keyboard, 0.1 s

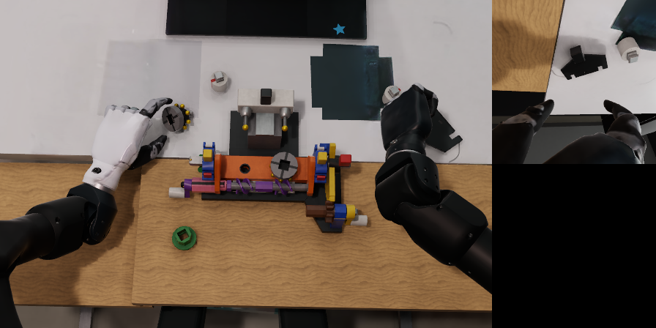R 268 996 429, 52 82 23, -25 -11 96, 55, tips 11 85 165, 12 158 178, -5 100 117, -19 108 113, -38 117 111. L -140 1071 471, 60 64 48, 19 -69 70, 57, tips 9 94 160, 11 170 162, 26 112 111, 34 109 111, 57 108 108. Camera 1117, 0 94 35, 100 0 0

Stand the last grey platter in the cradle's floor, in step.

R> z7 L> d1 f4 w2 k1 q1 l2 z5
